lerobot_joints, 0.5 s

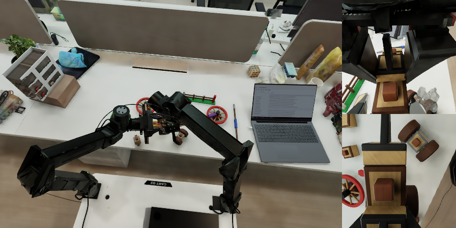R joints 53 108 112 -83 17 129, 278 -26 197, 32 -2 -95, -92 -22 -31, 31. L joints -31 77 39 23 41 34, 272 11 197, 27 -94 -20, -91 -18 -37, 41. Camera -101 -41 888, 52 3 -85, 9 -100 2
{"right_j1.pos": 52.8, "right_j2.pos": 107.5, "right_j3.pos": 111.9, "right_j4.pos": -82.5, "right_j5.pos": 17.3, "right_j6.pos": 128.6, "right_grip.pos": 35, "left_j1.pos": -31.4, "left_j2.pos": 76.5, "left_j3.pos": 38.8, "left_j4.pos": 22.9, "left_j5.pos": 41.5, "left_j6.pos": 33.7, "left_grip.pos": 46}

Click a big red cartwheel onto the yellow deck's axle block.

{"right_j1.pos": 52.2, "right_j2.pos": 106.7, "right_j3.pos": 111.4, "right_j4.pos": -81.9, "right_j5.pos": 16.1, "right_j6.pos": 128.2, "right_grip.pos": 0, "left_j1.pos": -29.8, "left_j2.pos": 77.2, "left_j3.pos": 36.2, "left_j4.pos": 19.5, "left_j5.pos": 38.3, "left_j6.pos": 34.6, "left_grip.pos": 46}
